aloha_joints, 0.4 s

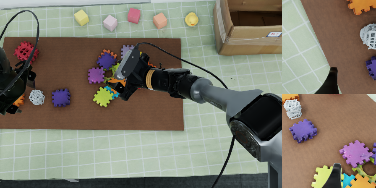R joints 39 120 -68 -63 -24 46, 371 88 119, 36 74 -56, 89 -45 -1, 69. L joints 10 98 -62 -1 60 -57, 300 344 131, -1 0 -100, 92 -40 -1, 70. Camera -3 24 971, 34 -1 -94, -2 -100 0
[0.178, 1.702, -1.086, -0.017, 1.041, -1.002, 0.70, 0.677, 2.093, -1.183, -1.099, -0.422, 0.794, 0.69]

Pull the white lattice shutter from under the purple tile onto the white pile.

done
